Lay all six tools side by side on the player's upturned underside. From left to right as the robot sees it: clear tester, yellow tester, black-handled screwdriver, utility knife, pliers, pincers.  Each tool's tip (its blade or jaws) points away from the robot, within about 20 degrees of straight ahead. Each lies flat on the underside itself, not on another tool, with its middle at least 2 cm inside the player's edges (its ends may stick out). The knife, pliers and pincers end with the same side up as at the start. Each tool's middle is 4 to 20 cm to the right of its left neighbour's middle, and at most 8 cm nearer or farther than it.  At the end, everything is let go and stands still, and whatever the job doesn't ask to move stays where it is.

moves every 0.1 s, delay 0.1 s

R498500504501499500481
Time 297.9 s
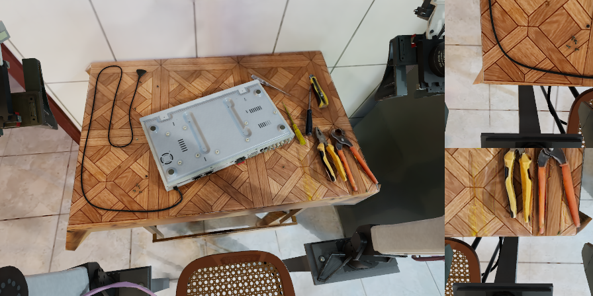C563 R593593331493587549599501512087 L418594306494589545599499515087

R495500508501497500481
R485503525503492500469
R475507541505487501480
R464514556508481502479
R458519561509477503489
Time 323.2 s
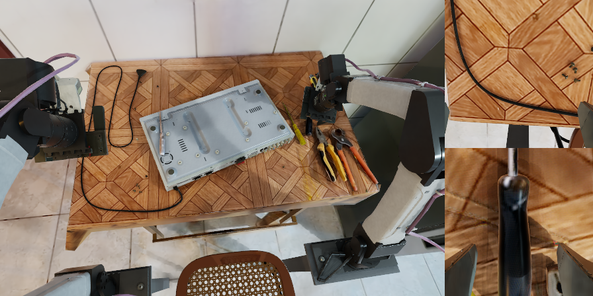C563 R581668363508591541598499482054 L428628310490589544599503515086

L505494496502504498500
L505494496502503498500
L505495497501503498500
L504497498
L502499500
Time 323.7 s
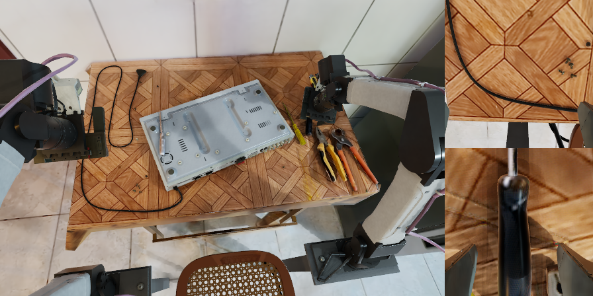C563 R581668363508591541598499482054 L429627309493589545599501513086

hold
hold
hold
hold
R500499500500500500460
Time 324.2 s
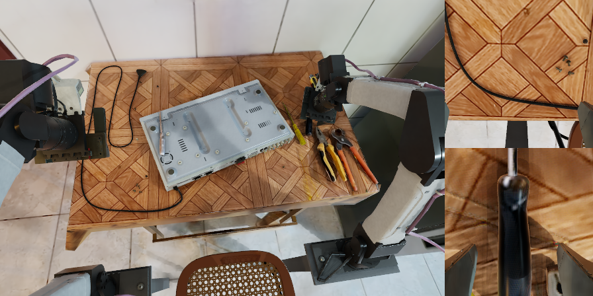C563 R581668363508591541598499482054 L429627309494589545599501512086

R500499500500500500460
R500499500500500500463
R500499500500500500476
R500499500500500500476
R500499500500500500476
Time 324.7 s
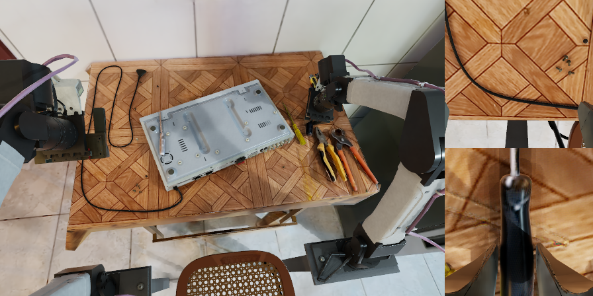C563 R581668363508591541598500482025 L429627309494589545599501512086

R498478510505500501490
R497458519510500501490
R496441518510500501490
R496426518511499501490
R484423511510498502490
R472429504508497502490
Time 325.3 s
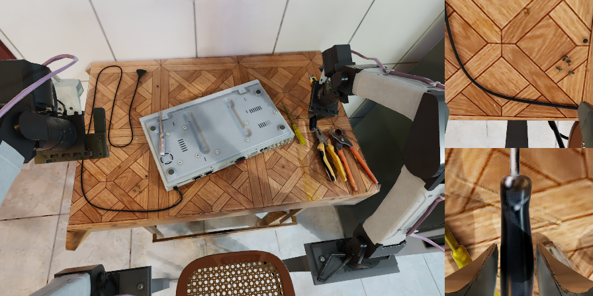C563 R581658363508591540598499482025 L429627309494589545599501512086

R450448492505496501490
R432463486504494501490
R423477481503494500490
R423484481504496500490
R424485485505498500490
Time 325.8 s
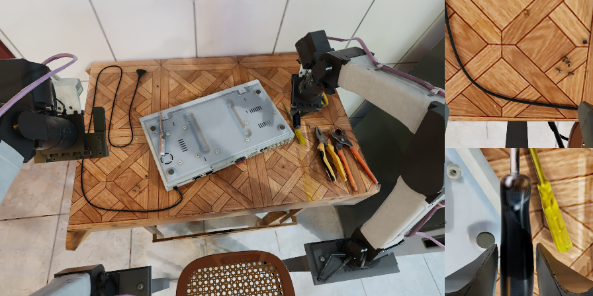C563 R558647355503593538600499494025 L429626309494589545599501512086

R424488486505498500490
R423491487505499500490
R423493486505499500490
R423492486505498501490
R422491486505498501490
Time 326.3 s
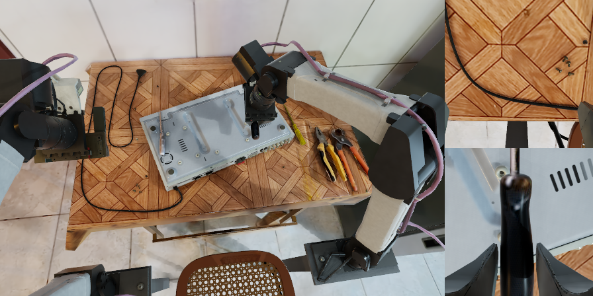C563 R526646345499592538600499505025 L429626309494589545599501512086

R427491487505498501490
R430492489505499502490
R442494491505499502490
R450496494505500502490
R466505497505501501490
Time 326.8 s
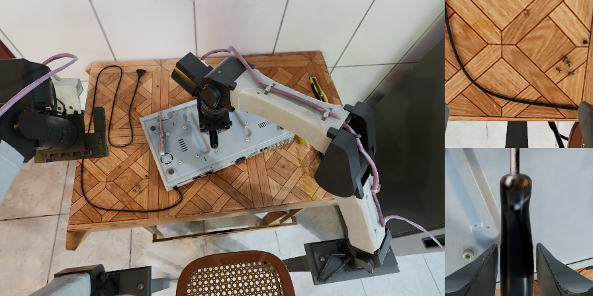C563 R498646337496592538599499513025 L429626309494589545599501512086

R475514500505501501490
R486521502505502500490
R493525503504502500490
R500526500503501498490
R502523498502501497490
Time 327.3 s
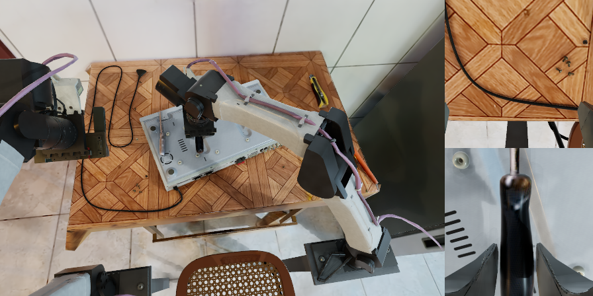C563 R489654337493591540599502513025 L429626309494589545599501512086

R501512499502501498490
R499505500503501499490
R499502500503501499490
R499501500503501498490
R499500500503501498490
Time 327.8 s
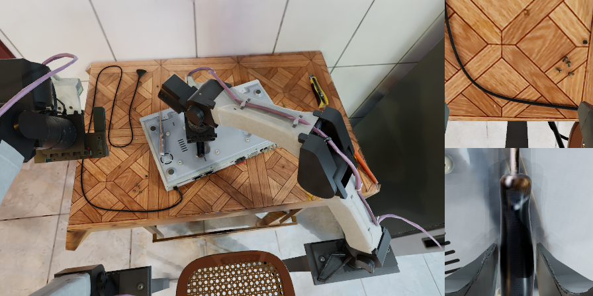C563 R490659337494592540599501513025 L429626309494589545599501512086

R499500500503501498490
R499500500503501498519
R499500500502500499519
R499500500501500499517
hold
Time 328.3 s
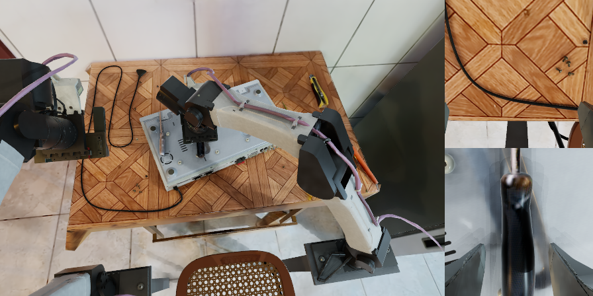C563 R490659337495591542599500512043 L429626309494589545599501512086

hold
hold
hold
R494479503502500504500
R489461506504500507500
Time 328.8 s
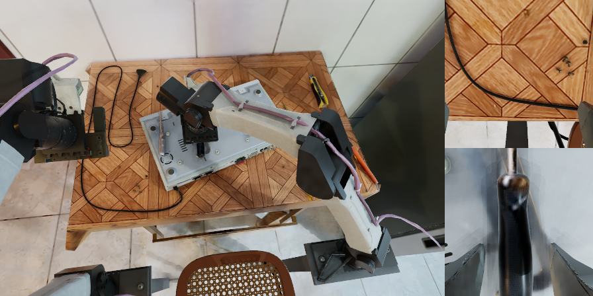C563 R490659337496591542599498512043 L429626309494589545599501512086

R490447506505500507500
R494442503504500506500
R503446502503500504500
R509453503502499502500
R523469505502499500500
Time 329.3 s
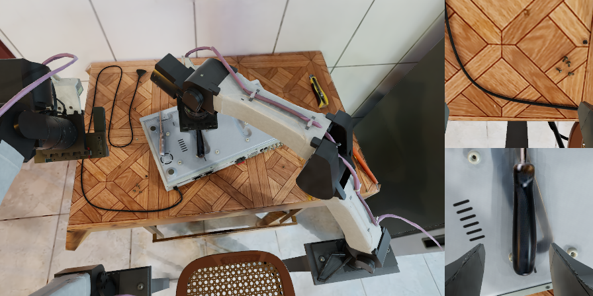C563 R489642337494590544599501512043 L429626309494589545599501512086

R533480509503498500500
R550490510503497499496
R562488513504497499500
R571484515506496500495
R574483514507495501500
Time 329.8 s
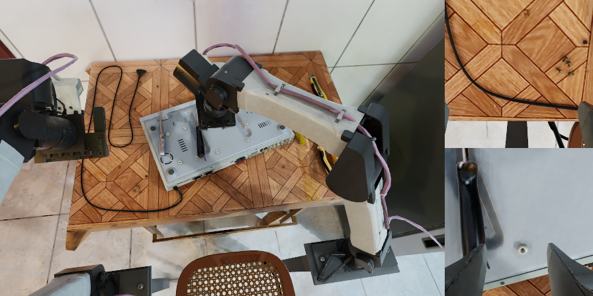C563 R503641340495589546599499513040 L429626309494589545599501512086

R582484514507494501500
R586486513507493501500
R588493513507491501500
R587499511507490501500
R585510508506488500500
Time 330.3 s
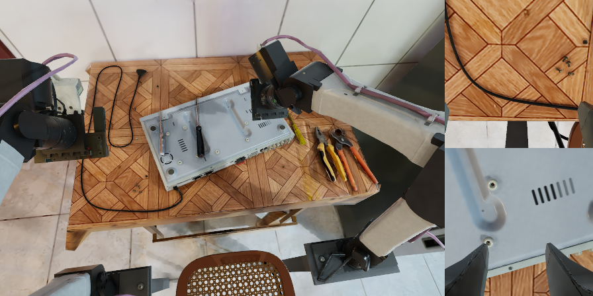C563 R537639348493582556599500513038 L429626309494589545599501512086

R583518507506487500500
R570524504505487500500
R558527501504487501500
R533526496502487501500
R517524493501488502500
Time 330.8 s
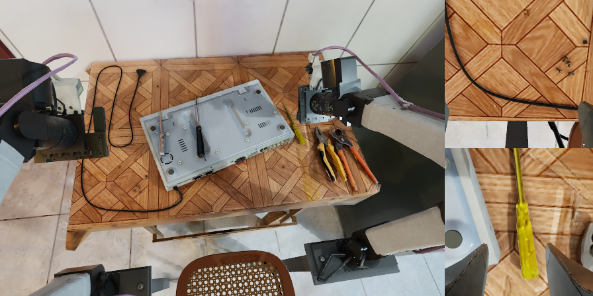C563 R569649354491578562599498516038 L429626309494589545599501512086

R503517493501490502500
R501515493500493502500
R500512493499495502500
R501509493498496502500
R502507493499497502500
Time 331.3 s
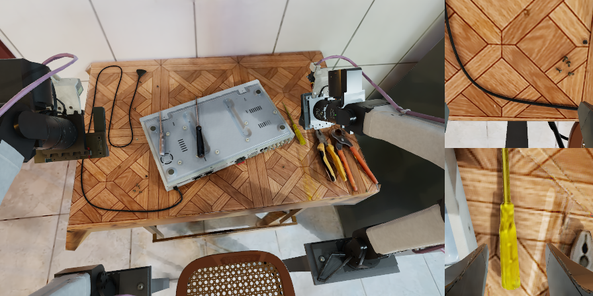C563 R571654354487576563597498523038 L429626309494589545599501512086

R502505494499497502500
R502505494499498502500
R502504494499498502500
R501503495
R500500498
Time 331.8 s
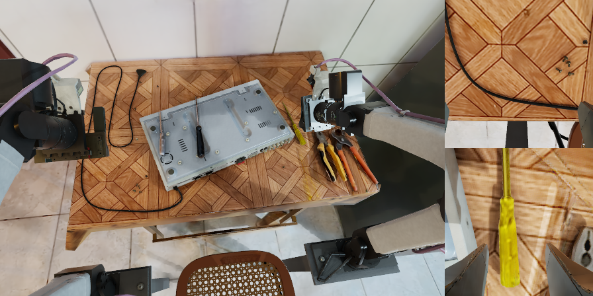C563 R571656353485577562597499524038 L429626309494589545599501512086

R500498499
R500496501
R500496500
R500496501
R500496501
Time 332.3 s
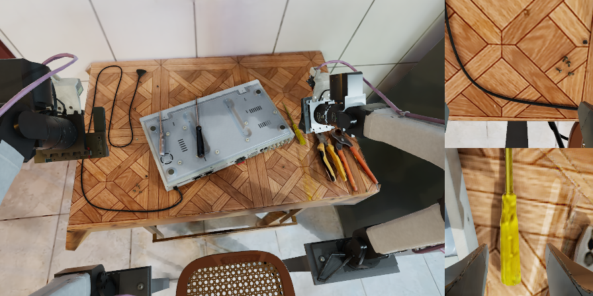C563 R571656352484577561597500525038 L429626309494589545599501512086

R500497501
R500498500
hold
hold
hold
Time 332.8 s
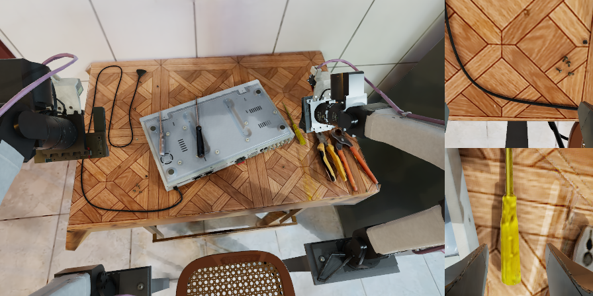C563 R571655352483577562597500525038 L429626309494589545599501512086

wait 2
R501498499
R501495499499500499500
R501492498
R501489500
R500485504
R499483506502500501500
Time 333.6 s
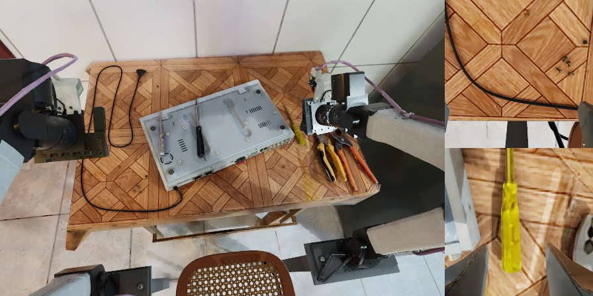C563 R572655350484579560597500525038 L429626309494589545599501512086

R499481507
R499481509503500501500
R499484507503500503500
R499489505502500505500
R499492501501500507500
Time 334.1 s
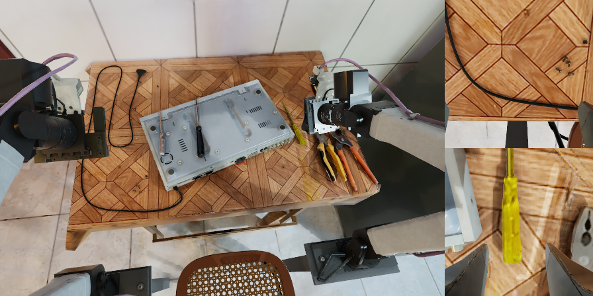C563 R572653349484579560597501525038 L429626309494589545599501512086

R498496498500499508500
R498499495499499508500
R497503492498499509500
R497503493498500507500
R496504495498500506500
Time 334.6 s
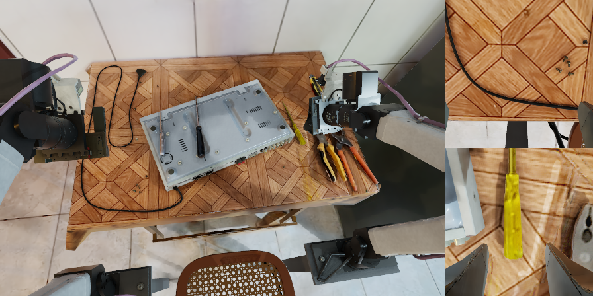C563 R573652348478577560596508525038 L429626309494589545599501512086

R496506497499500505500
R497508498499500505500
R498510497498500504500
R498510497498500504500
R498512496497500504500
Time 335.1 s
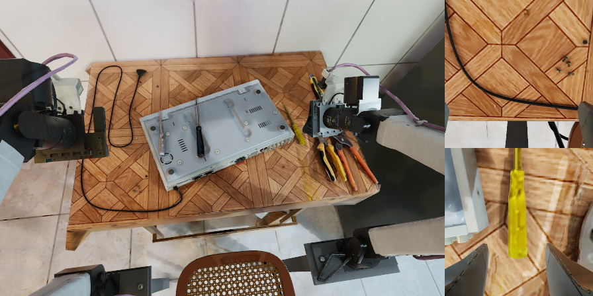C563 R572654347475576560596511526038 L429626309494589545599501512086

R499513496497501504500
R499514496497501504500
R498514496496501503500
R498515496496500503500
R498516498496500502500
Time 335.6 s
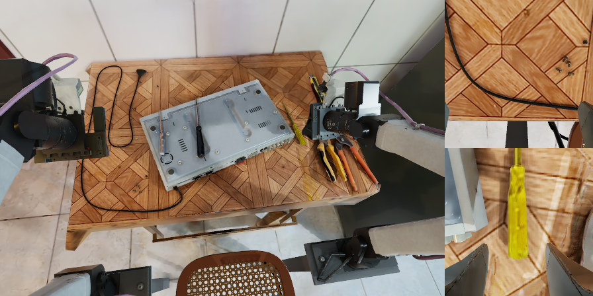C563 R573656346474575561596513526038 L429626309494589545599501512086

R498518497496500502500
R499519496495500502500
R499519496496500502500
R499519497496500502500
R499519497496500502500
